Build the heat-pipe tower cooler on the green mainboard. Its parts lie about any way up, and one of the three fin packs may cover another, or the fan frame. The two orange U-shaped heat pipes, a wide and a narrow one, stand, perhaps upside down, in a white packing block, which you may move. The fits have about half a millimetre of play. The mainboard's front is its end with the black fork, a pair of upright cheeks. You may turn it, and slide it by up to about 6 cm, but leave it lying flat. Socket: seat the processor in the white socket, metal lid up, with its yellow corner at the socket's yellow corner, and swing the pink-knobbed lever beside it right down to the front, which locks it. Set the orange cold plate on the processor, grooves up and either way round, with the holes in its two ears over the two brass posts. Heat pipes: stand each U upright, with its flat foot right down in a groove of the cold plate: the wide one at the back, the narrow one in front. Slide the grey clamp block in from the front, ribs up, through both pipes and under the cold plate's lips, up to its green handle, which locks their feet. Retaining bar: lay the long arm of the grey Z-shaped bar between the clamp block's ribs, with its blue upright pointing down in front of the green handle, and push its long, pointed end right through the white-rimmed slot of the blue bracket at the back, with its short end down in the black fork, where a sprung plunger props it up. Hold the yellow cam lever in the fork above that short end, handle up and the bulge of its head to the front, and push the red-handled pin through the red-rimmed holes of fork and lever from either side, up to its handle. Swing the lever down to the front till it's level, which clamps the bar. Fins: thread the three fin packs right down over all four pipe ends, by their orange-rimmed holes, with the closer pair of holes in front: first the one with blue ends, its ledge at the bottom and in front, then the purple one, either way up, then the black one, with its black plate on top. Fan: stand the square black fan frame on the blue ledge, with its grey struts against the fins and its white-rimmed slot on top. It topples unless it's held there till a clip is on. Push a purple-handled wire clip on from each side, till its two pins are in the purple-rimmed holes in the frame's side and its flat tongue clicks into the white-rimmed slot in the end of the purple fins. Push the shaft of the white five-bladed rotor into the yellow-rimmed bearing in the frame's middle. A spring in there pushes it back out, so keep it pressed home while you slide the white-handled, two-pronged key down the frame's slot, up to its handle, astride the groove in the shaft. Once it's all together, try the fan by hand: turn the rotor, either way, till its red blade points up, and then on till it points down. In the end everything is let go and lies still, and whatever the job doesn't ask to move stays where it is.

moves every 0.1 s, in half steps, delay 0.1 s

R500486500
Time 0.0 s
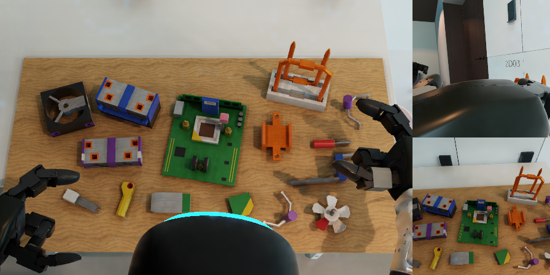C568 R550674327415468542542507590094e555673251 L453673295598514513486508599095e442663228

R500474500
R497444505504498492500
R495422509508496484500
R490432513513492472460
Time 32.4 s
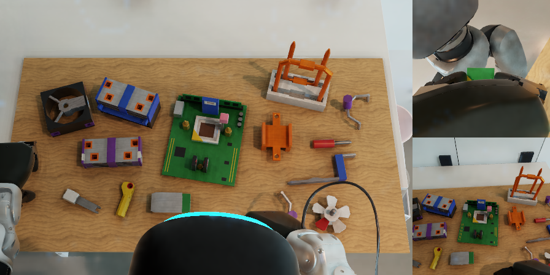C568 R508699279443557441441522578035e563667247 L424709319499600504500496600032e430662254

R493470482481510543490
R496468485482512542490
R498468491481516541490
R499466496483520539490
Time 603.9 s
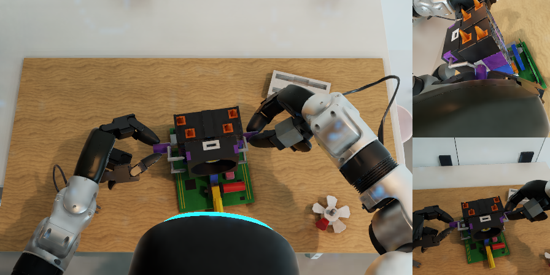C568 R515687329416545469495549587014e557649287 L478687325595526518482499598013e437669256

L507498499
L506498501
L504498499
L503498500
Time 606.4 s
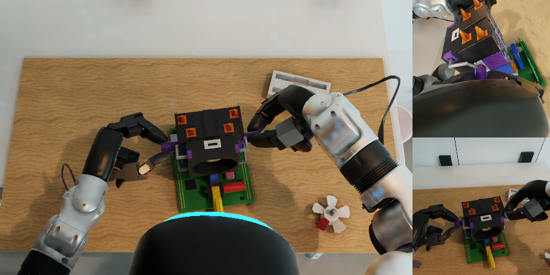C568 R516687330416547471498549587014e557650287 L481687326594527519480498598013e439670257

R486498496498512501491 L512498498500490500492
R485500494498516504491 L509498495500484497492
R485498494499510506491 L508498494500488497492
R485498494 L507498497
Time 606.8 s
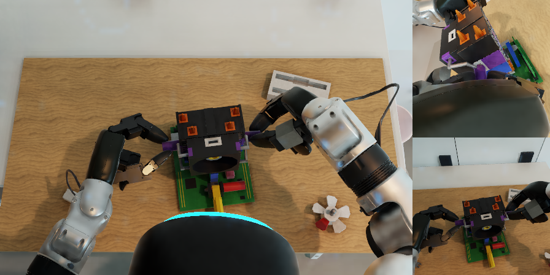C568 R516687330414548480507549587014e557651286 L481687326592527528472498596013e440670256

R486498496498486504491 L509498498500514500492
R486498496498472504491 L508498501500526500492
R485500494498480504491 L509500498500518497492
R487500493498496504491 L509500495499500496492
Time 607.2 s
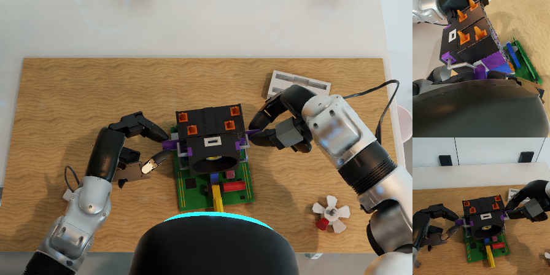C568 R516687330416548474500549587014e557650287 L481687326594528521479497598013e439670256

R488498492 L508498494499496496492
R488498492 L508500494
R487500493 L509498495
R487500493 L509498495
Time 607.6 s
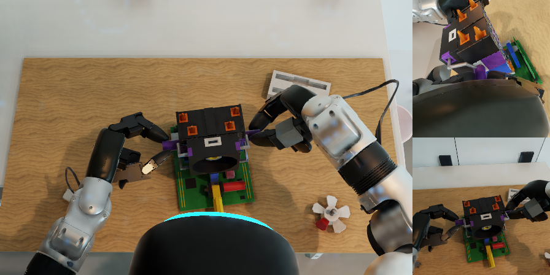C568 R516687330416548476502548587014e557650287 L481687326593527524476497597013e440670256

R487500493 L509498495
R487498493498498504491 L509498495
R488500492 L509498495
R487500493497496505491 L509498495
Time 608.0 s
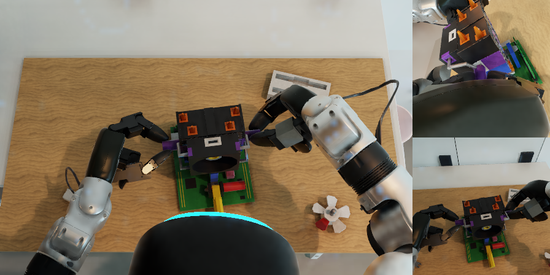C568 R516687330416548476503548587014e557650287 L481687326593527524476497597013e440670256

R487498493497496505491 L509498495
R487500493498496504491 L509498495
R487500493 L509498495
R489498493 L509498495
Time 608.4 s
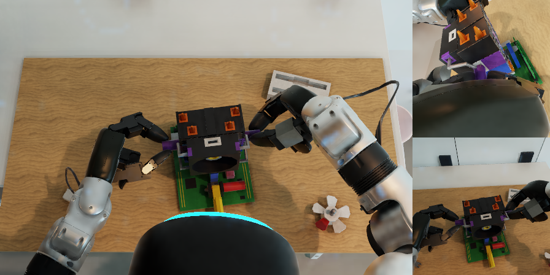C568 R516687330416548476503549587014e557650286 L481687326593527524476497597013e440670256

R492500493498496504491 L506498495
R498500494498496504491 L501498494
R502502496498496504491 L498498494
R503502495 L496498495
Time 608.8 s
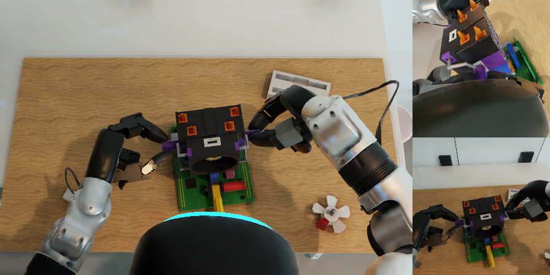C568 R516687330415547475501548587014e557650286 L481687326593527523476498597013e439670256

R503504498 L496498495
R503502498 L498500497
R503504498
R503504498
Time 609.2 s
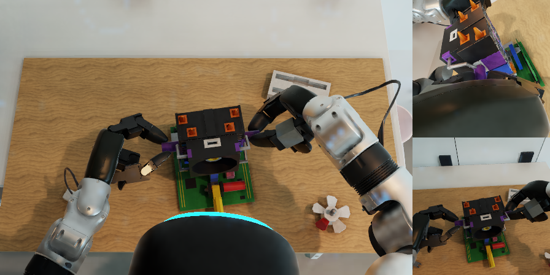C568 R516687330415546474500549587014e557650286 L481687325594527523477497597013e439670256

R503504498
R503502498
R504502499
R504502499
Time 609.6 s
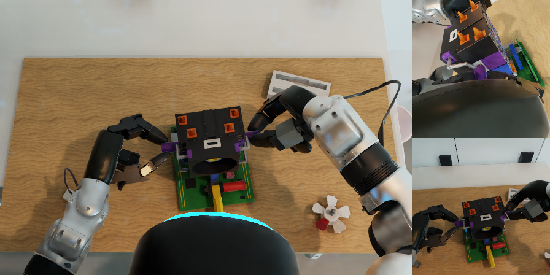C568 R515687330415546474499549587014e557650286 L481687325594526522478498597013e439670256

R504502499
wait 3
R503502500 L496502501
R504504502 L494502499
R504504502 L496502501
R504502502 L496502501
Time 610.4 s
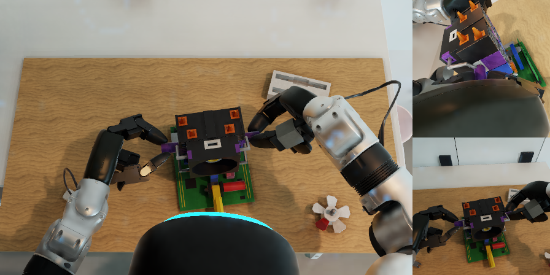C568 R516687330415545473499549587014e557650286 L480687325594526522478498598013e439670255

R503502500 L496502501
R503502500
R503502500
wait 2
R499502498 L501502502
R496500498 L505502503
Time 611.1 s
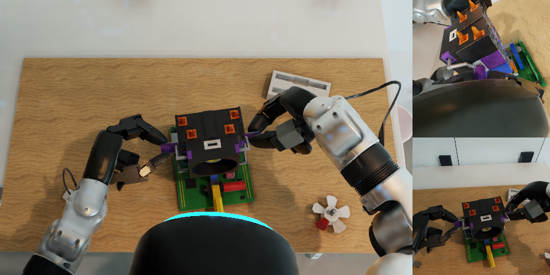C568 R516687329415545473499549587014e557650286 L480687325594526521478498598013e439670255

R496500498 L504502502
R494500499 L504502502
R494500499 L506502501
R494500499 L506502501
